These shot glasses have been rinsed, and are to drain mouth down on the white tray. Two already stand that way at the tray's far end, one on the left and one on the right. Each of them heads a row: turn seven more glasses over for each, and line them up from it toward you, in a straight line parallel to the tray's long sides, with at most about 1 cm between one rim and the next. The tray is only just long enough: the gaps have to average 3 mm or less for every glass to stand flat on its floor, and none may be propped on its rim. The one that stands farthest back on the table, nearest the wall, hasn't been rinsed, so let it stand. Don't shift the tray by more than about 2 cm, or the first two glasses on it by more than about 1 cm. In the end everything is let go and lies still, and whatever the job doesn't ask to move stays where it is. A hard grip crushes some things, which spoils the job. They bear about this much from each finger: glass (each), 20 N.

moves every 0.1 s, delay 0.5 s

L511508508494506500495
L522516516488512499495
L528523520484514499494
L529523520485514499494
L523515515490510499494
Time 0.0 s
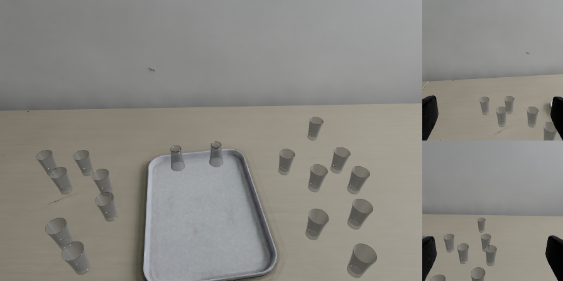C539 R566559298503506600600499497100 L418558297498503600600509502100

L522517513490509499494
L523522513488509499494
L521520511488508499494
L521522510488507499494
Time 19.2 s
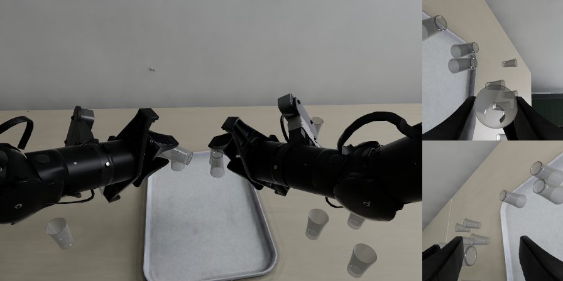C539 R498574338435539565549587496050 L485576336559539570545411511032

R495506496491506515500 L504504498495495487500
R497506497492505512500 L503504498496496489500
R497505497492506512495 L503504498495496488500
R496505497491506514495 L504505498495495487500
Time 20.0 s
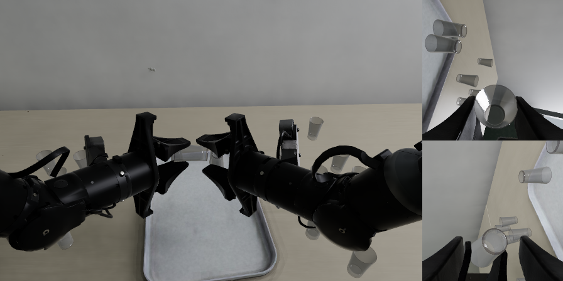C539 R494572338431525568512596476048 L491577336563526573512404524032

R502507497 L498503498
R503507497 L498503498
R502506497 L499503499
R501504498 L499502499
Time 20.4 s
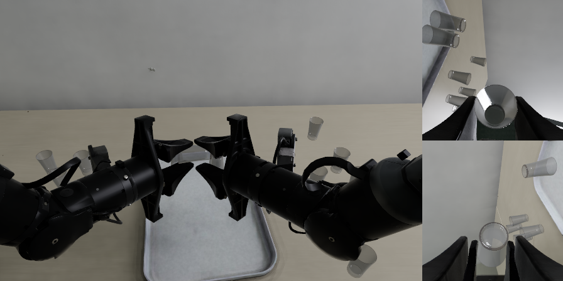C539 R493572338432521570501596472040 L492577336563522575503404526032

R501503499
hold
hold
hold
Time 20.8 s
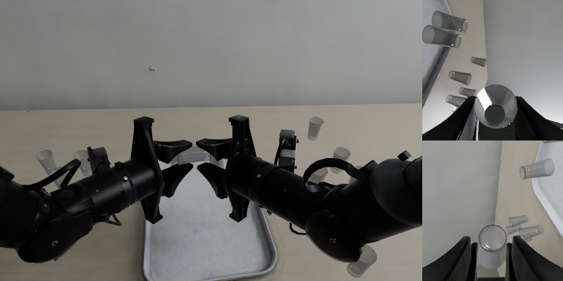C539 R494573338432522570501595470037 L492577336562523575503404527032

hold
hold
R499501505500499499495
R499502509500499499495
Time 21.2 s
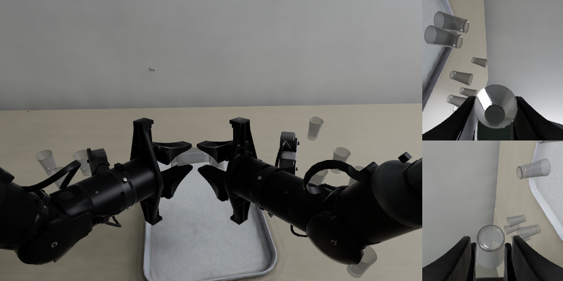C539 R494573338433523570501595470037 L491578335562523575503404527032

R497500508500500500494
R495498506501500500494
R496498504501500500494
R496499503501499500494
R498499503501500499495
R498499502 L501498500
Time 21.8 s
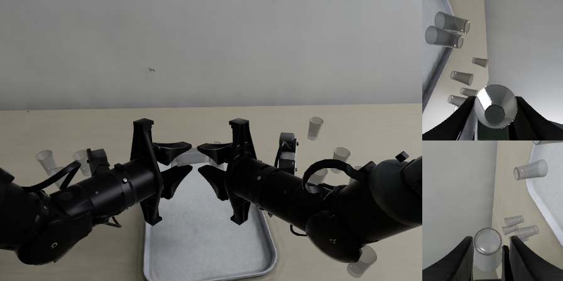C539 R494574339433524570501595469031 L491578335562524575503404528032

R504497503503498495500 L491496501501502504514
R511496503505496491500 L481495501502504508514
R519494506508495487507 L468496503503505513507
R524492508510495484500 L458498505504504516500
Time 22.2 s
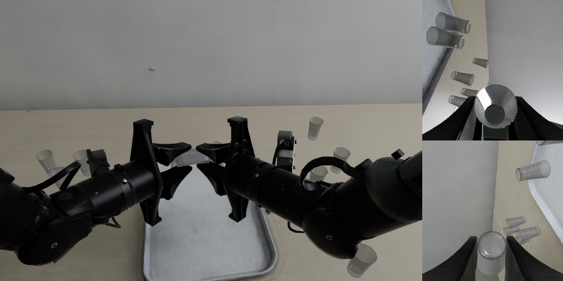C539 R493574339432523570501595469025 L491578335562524575503404528032

R521496512511494481500 L456502506504503519500
R516499514512493480500 L458506506504503522500
R508504516513492479500 L461509506504504524500
R502505517514491479500 L462510506505504525500
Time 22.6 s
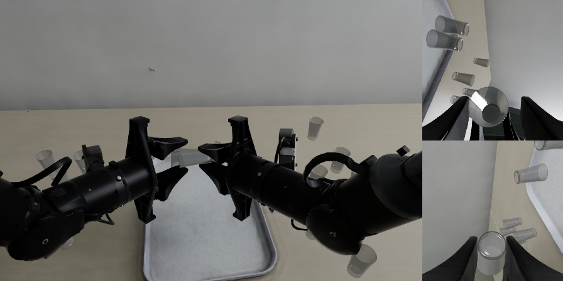C539 R495574340432526569508596472025 L487577336563525574509404525045

R498510515513490478500 L465510507506504525500
R497514514512490478500 L467509508506504525500
R497515512512490477500 L469509509506504526500
R497514511512491477500 L470510509506504526500
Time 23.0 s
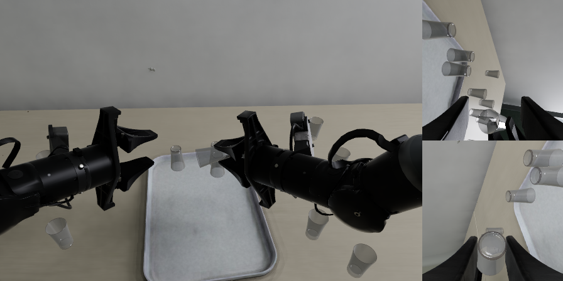C539 R501576344434534567530594482025 L473577338559533573529406519045

R498513510513491478500 L472510509506503526500
R497512509513491478500 L473511509506503526500
R496511508513491478500 L474511509506503526500
R496510508513492478500 L475511509506503525500
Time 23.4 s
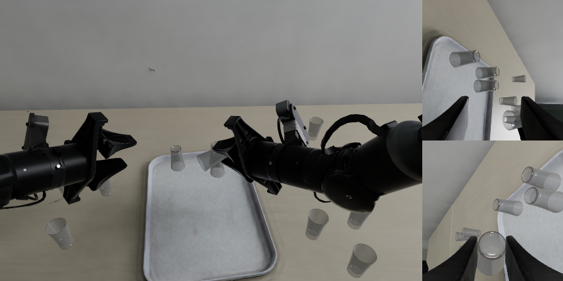C539 R499582347436543564553585497025 L463581340554543572554416510045

R498508508513492478500 L476512509505502525500
R499508508512492478500 L477513509504502525500
R499506507512492478500 L479515507503502525500
R499506507512492478500 L481515506502502524500
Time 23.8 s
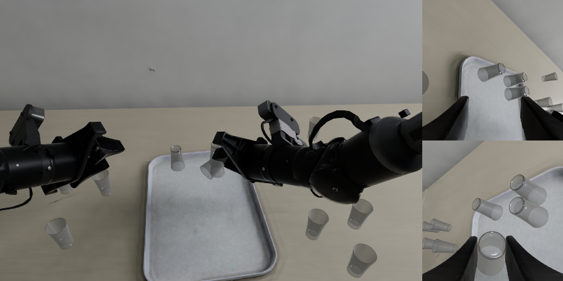C539 R498589348442551563573568513025 L455585342545551573575433500045

R499505506512491479500 L486516504502504523500
R499504506510491480500 L489515503501504522500
R499501505508494486500 L492512502500503516500
R499500505507494487500 L493510502499503514500
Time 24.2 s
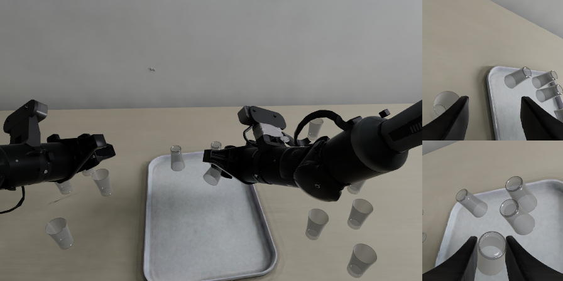C539 R498595349449557564585545527025 L448589345534556575590456492045

R498500505507493487500 L494510501499504514500
R498499505507493488500 L495510501499504513500
R498499505507492488500 L496511500499504514500
R498500505507491487500 L497512500498504515500
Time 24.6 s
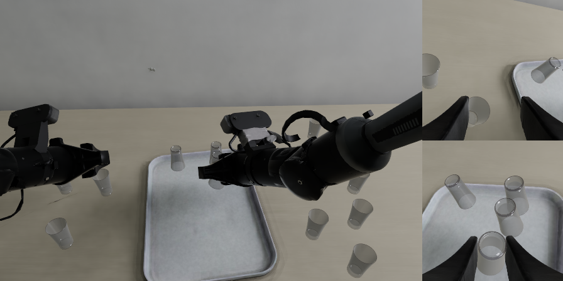C539 R498600349456562565589522539025 L445593346525560576597479485045

R498499504505494490500 L498509500498503511500
R498497503503497495500 L498507499498501505500
R498495503 L498505499
R498494504 L499504499
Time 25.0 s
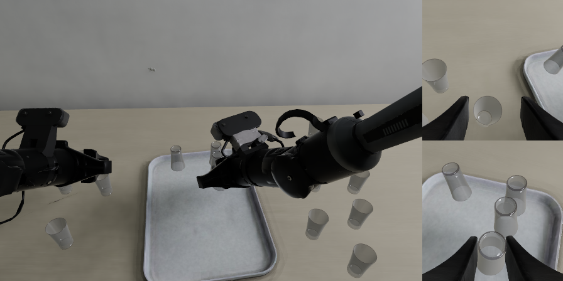C539 R498602349460564565588507547025 L443595346520562576598493479045

R497494504 L499504499
R497494504 L499503499
R498495503 L499503499
R499497501 L499502500
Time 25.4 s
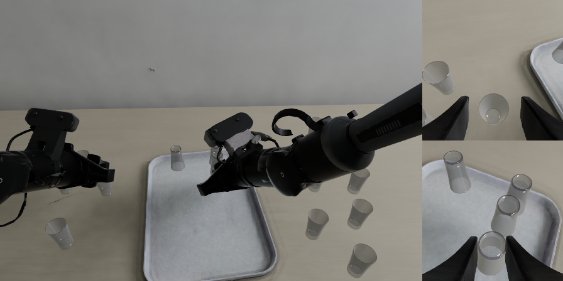C539 R499604349463566565586498552025 L443596347517564575597502476045

R499498501
R499498501
R499498501
hold
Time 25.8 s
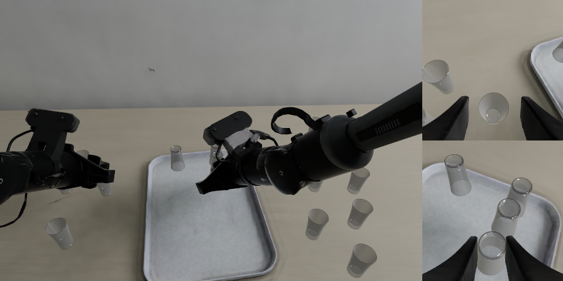C539 R498603350462565565586498552025 L443597346517564575597502476045

hold
hold
R500503503503500501500 L501510503
R501506506505500502500 L501520507
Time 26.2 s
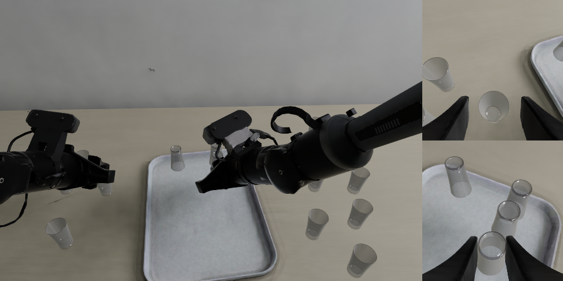C539 R498603350462565566586498552025 L443597346517565574597502477045

R501507506505500502500 L501522509500500501495
R502509503503500501500 L502518511502501500495
R504508500 L502511510503501500494
R505507499 L501506508503500500500
R505506499 L501501506503500500494
R505506499 L501498505503500500494
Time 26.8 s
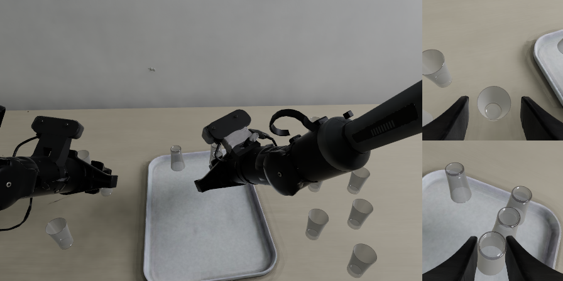C539 R497603352460561568585497552025 L443603347516567572597501477043

R505506498 L500496504503500500494
R505506499 L500496503503500500495
R503505499 L500496503
R502503499 L500496503
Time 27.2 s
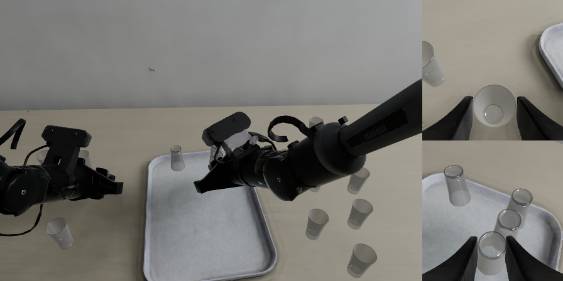C539 R497603353460560569585497552025 L443608349517567572597502476036

L499498502501500500507
R500500500500500500517 L500486500500498496500
R500499500500500501517 L502474499499495492500
R501493498498501504509 L508463496499495488500
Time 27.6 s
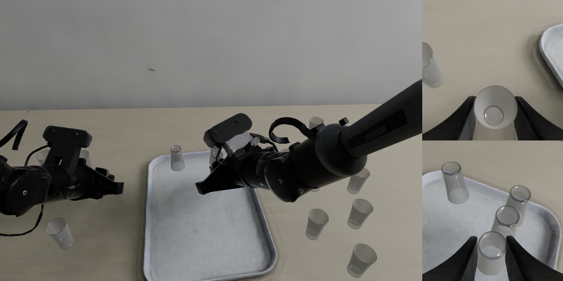C539 R498604352460561569586497552025 L443607349517566573597502476033

R503487495497503508500 L512458494500495487500
R503485495496503508500 L512467493500497489500
R503477493496505511500 L518469490498497488500
R504471491495506514500 L526469487497497486500
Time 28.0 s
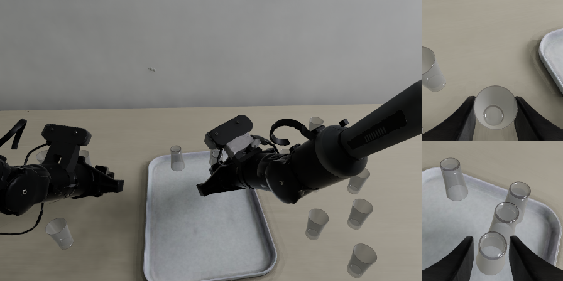C539 R498605352460561569585497552040 L444604350517565574598499478032

R506468488493508517511 L531471485496497483500
R507468487492509519511 L532474484496496482500
R508471486491509520505 L532479485495496481500
R508473486490510521500 L531482485494496481500
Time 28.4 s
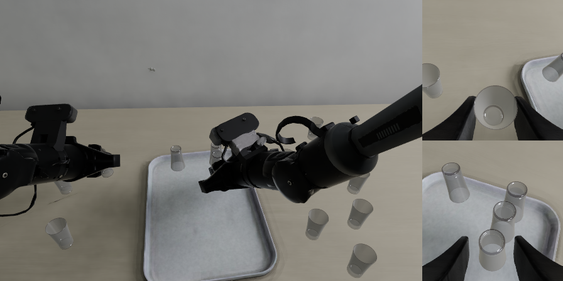C539 R499601351458560568587505549040 L447592349521562576598485485032

R505475485490509522500 L530485486494495480500
R504477485490509523500 L529488487494496480500
R501480484490508523500 L527490488495496480500
R499483484490507522500 L527490490495496479500
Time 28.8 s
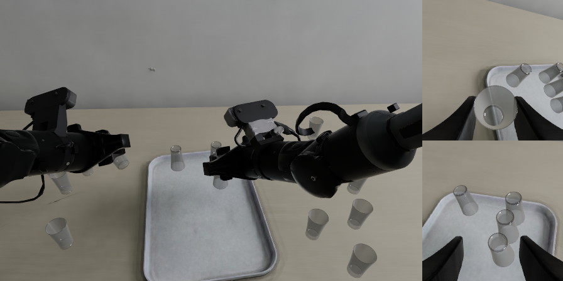C539 R501590347453556568588526539050 L458584344530559575593464491032

R496486485489507522500 L526491490496497479500
R493488486489506522500 L524494490495497479500
R490490488488506523500 L522497491495497479500
R487491489488505523500 L521500491494497479500
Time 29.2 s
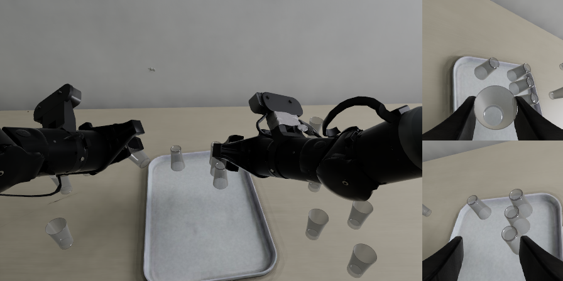C539 R502582343447552567582551525050 L468580340539557573583444500032

R486492491489505523500 L519503492494497479500
R485494493489505522500 L518504493494496479500
R485497496488506522500 L517504494494496479500
R486499498487507522500 L516504494493496478500
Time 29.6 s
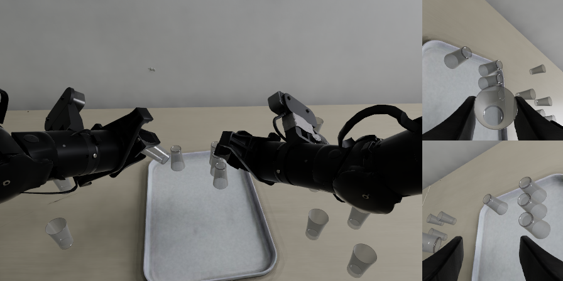C539 R501578339441547566569572511050 L476576338548549572567426506032

R487500499487508522500 L514504495493496478500
R489500499488508521500 L513504495494496480500
R492500500491506515500 L509503496496497486500
R494499500492506514500 L508503496496497488500
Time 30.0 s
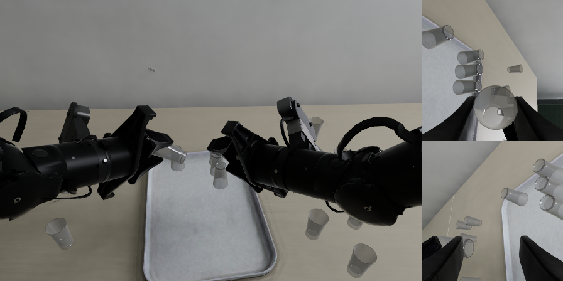C539 R498575337434538565549587498050 L483576337556541572547413513032

R494499500492506514500 L508504496496497487500
R494500500493506513500 L507505496496498488500
R494500500492506514495 L507505496496497487500
R494500500492507515495 L508504496496497486500
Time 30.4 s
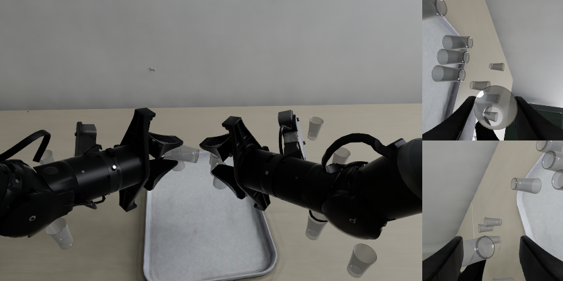C539 R495574338432532566528595484050 L487577336560533573526406520032

R496500500494505512494 L506503496497498489500
R498500500496503507494 L503503496498499494500
R499501500498502503494 L502502496
R499502500499501501494 L501503496
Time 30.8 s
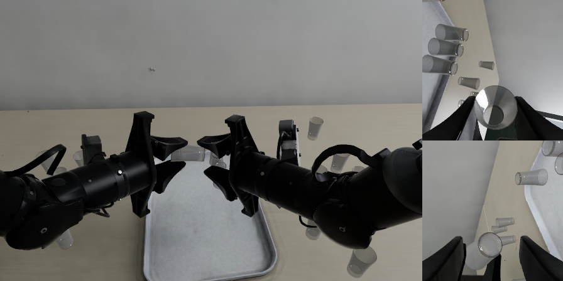C539 R494574339431527568513596475049 L490577336562527574512404524032

R500502500499501500495 L501503496
L501503496
L501503497
L501502498
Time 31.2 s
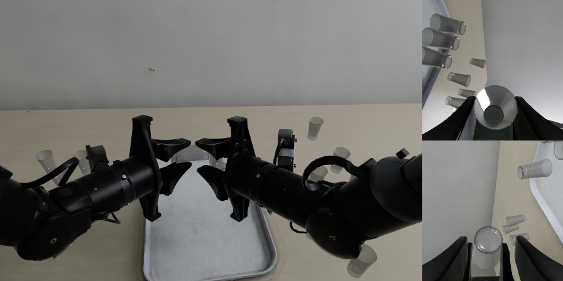C539 R493573339432523569502596471040 L491577336562522575503404526032

hold
hold
hold
hold
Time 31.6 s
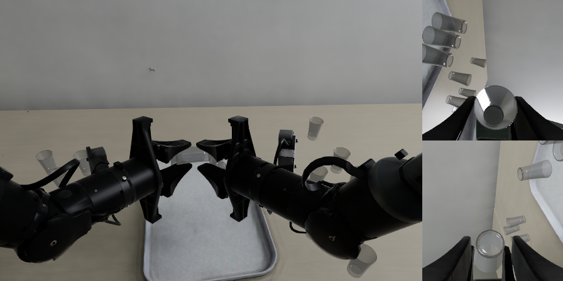C539 R493574339432523570502596470036 L491577336562523575503404527032

hold
hold
hold
hold
R499500501500500500495
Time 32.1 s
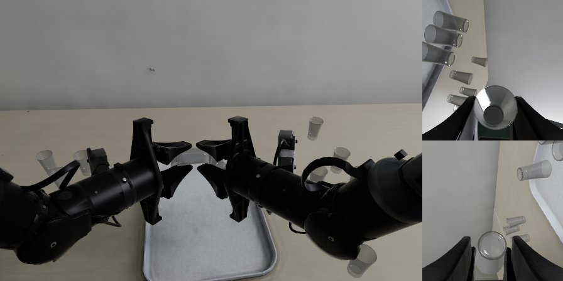C539 R493574339432523570502595470036 L491578335562523575503404527032

R498500502500500500495
R497500502500500500494
R497500503500500501494
R497500503500500501494
R498499503500500501494
R498499502500500500495 L500497501
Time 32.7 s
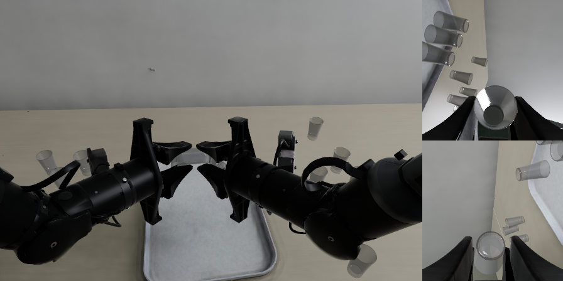C539 R493574339432524570502595470032 L491578335562523575503404527032

R498499502 L500497501
R504498502503498496500 L488496499501502504514
R511496502505497492507 L476494497502504508514
R517495503508496488500 L465496493503504513507
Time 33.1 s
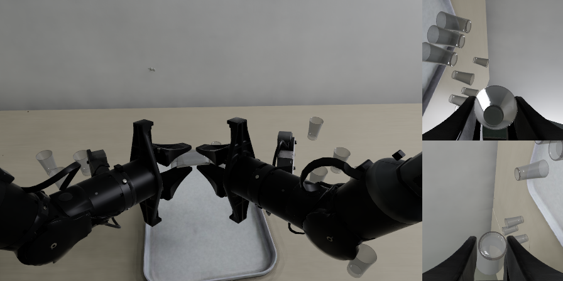C539 R493575339432524570502595469025 L491578335562524575503404528032

R522494502510495485500 L459499490503503515500
R518496500508496487500 L466502491502503514500
R515500501509495486500 L466505488502503516500
R514505503509494483500 L463507486503504519500
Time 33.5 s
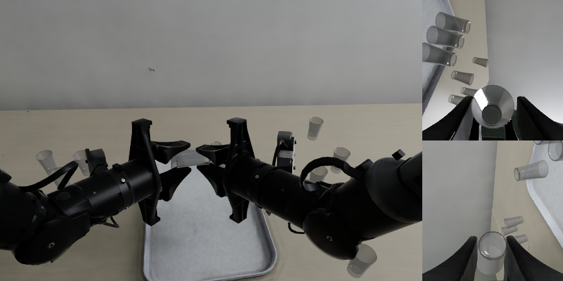C539 R494575339432525569505595470025 L489577335563524574506404527045

R511504503508495486500 L470507488502503516500
R507507503508493484500 L470509487503503518500
R503509505510491482500 L466509486504503521500
R500512506512490479500 L462511485505503525500
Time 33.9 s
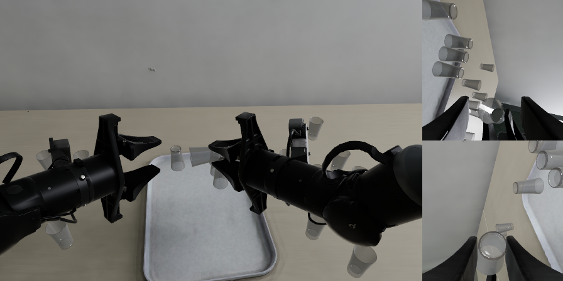C539 R499574340433529569519596478025 L477576333561529573518404523045

R499515507512489478500 L463513484505504527500
R498517506512490478500 L465515485505504527500
R498517506512490478500 L467516485505503527500
R499515506513490478500 L469516486505503527500
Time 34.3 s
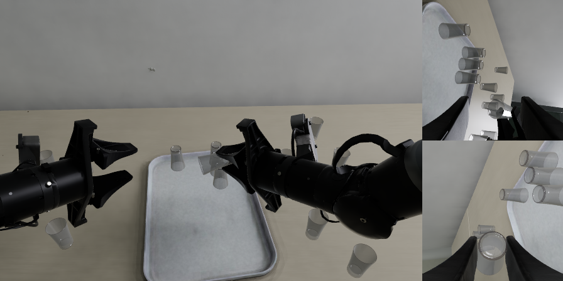C539 R501578340434537566537592486025 L466577329558536573535408517045

R498514506513490478500 L470516487505503527500
R498513505513490478500 L471515489505503527500
R498512505513491477500 L472515489505503527500
R499510505513492478500 L473515490504503527500
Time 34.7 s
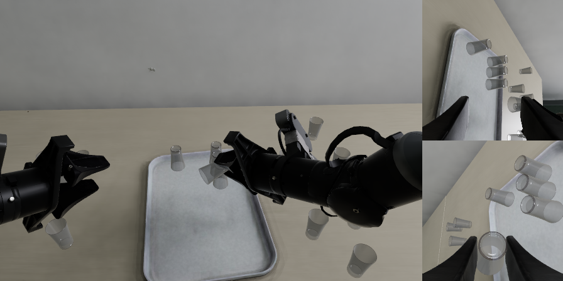C539 R500585341437545563559581501025 L455580324550545574559420509045

R499509505513492478500 L474515491504502527500
R500509505512492478500 L475515493503502526500
R500508506512491478500 L477515493502502525500
R500507505512491478500 L482515493501504524500
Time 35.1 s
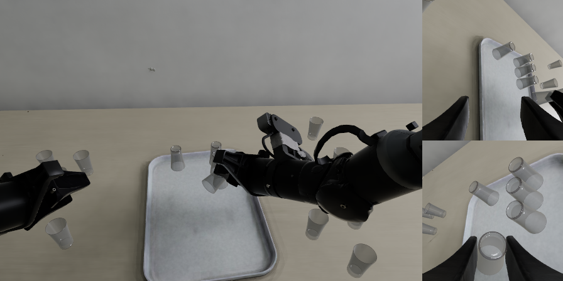C539 R499592342442552562576563518025 L447584321541552575579438500045

R500506505511491480500 L485514493500505522500
R500503504508493485500 L489511494500504516500
R500502503506494487500 L492511495499504514500
R499501503506493488500 L494512495498504514500
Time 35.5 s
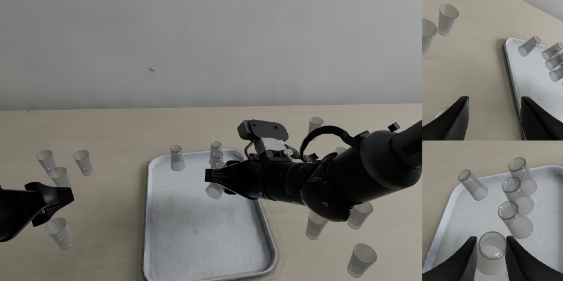C539 R499597342449558564586539532025 L439588319528557577592462494045

R500501503507493488500 L494513495497504514500
R499502503507493487500 L495516494497505515500
R499502503507492486500 L495517494496506515500
R499501503506494489500 L496515495496505512500
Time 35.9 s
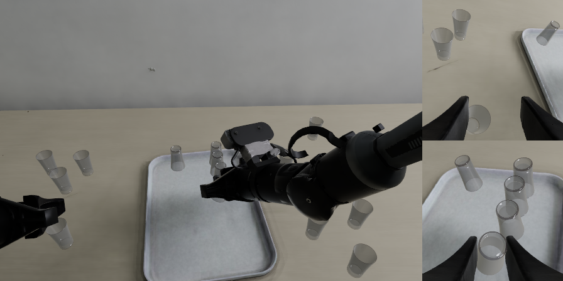C539 R499601342455562564588519543025 L435591318521559578597481488045

R499499503504496494500 L497511496497503507500
R499498503502498497500 L498508496497501504500
R499497502 L499506496497500502500
R499497502 L499506496497500502500
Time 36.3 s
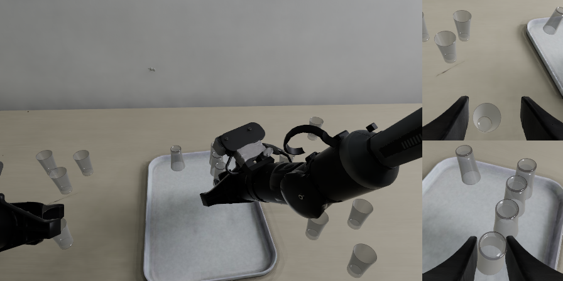C539 R499603342459565565586503551025 L434593318517562577598496482045

R499497502 L499506496497500501500
R499497502 L499505497
R499497501 L500504497
R499498501 L500503498
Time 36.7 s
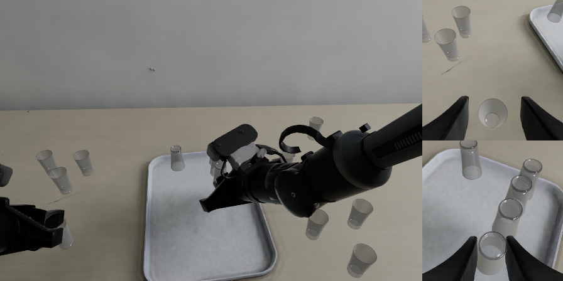C539 R500604342461566564584498554025 L433594318515563577598502480045

L500502499
hold
hold
hold
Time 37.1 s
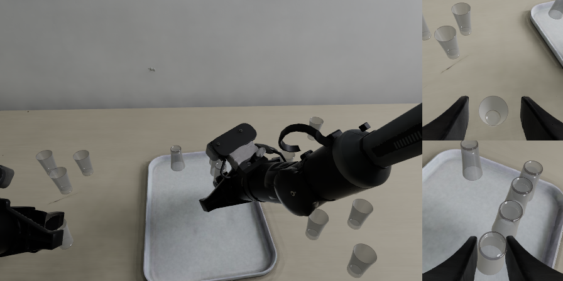C539 R499604342460565565584497554025 L433595317514564575598502480045

R501501501502500501500 L500511503
R501503503504500501500 L501522507
R502504503504500501500 L501523510502500500495
R503507502503500500500 L501518512504500500495
R504507500 L501510511504499499494
R504506499 L500506509504499499500
